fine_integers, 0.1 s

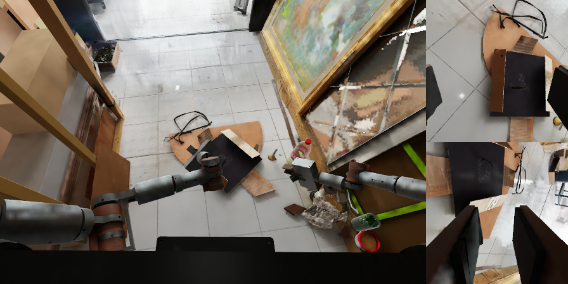R 558 -342 393, 52 58 -62, 41 46 78, 21. L 583 86 485, 51 25 -82, 72 -65 25, 72. Base. Camera 154 -2 1288, 53 1 -85, 1 -100 -1
55788,-34215,39278,9227,24068,11633,2095,58337,8643,48547,-26901,-13132,-9419,7199,0,0,0

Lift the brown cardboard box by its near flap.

55788,-34208,39281,9233,24054,11648,2117,58341,8645,48547,-26878,-13157,-9432,7193,927,357,-34
